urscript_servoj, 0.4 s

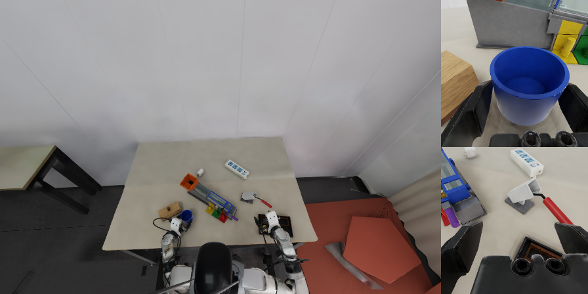R joints 9 -63 -22 -25 61 41 18, 290 -222 132, 79 38 -47, 43 -90 -1, 81. L joints 5 18 23 -13 -9 22 -45, 298 201 45, 87 -40 -29, -41 -91 0, 66. Camera -47 -39 1093, 65 4 -76, 3 -100 -3
servoj([0.1622, -1.0948, -0.3900, -0.4379, 1.0571, 0.7079, 0.3113]) # right
rq_move(4) # right
servoj([0.0908, 0.3059, 0.3987, -0.2213, -0.1513, 0.3766, -0.7822]) # left
rq_move(49) # left

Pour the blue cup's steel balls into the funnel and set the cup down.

servoj([0.1121, 0.2793, 0.3870, -0.1457, -0.1521, 0.2628, -0.8047]) # left
rq_move(177) # left
